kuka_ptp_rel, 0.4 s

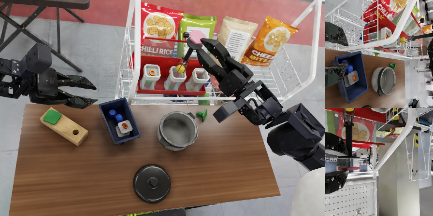R joints -19 -48 38 -114 43 13 2, 579 -101 284, 85 53 0, 1 -1 100, 30. L joints -66 56 -91 -66 51 -18 -58, 506 197 130, 11 -85 -52, -99 -8 -7, 36. Camera 157 204 747, 42 -29 -86, -15 -96 25

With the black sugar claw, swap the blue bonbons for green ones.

R: PTP_REL {A1 0.49, A2 1.44, A3 1.80, A4 4.62, A5 1.22, A6 -1.83, A7 -3.87}
R: GRIP(26.1)
L: GRIP(35.7)
